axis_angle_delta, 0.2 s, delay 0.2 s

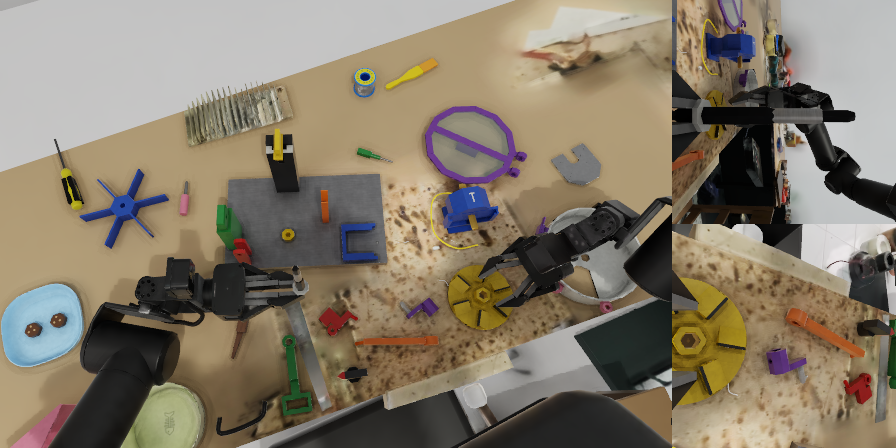R 229 -287 48, -4 64 -77, 100 6 0, 47. L 340 36 124, -34 -94 -1, -94 34 0, 11. Camera 167 39 822, 33 -14 -93, -38 -92 0

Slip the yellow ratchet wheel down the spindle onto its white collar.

right position: -0.1 1.5 -1.6; rotation: 0.68 0.08 -0.72 0.3; gripper: 4.6
left position: 0.0 0.0 0.0; gripper: 0.0
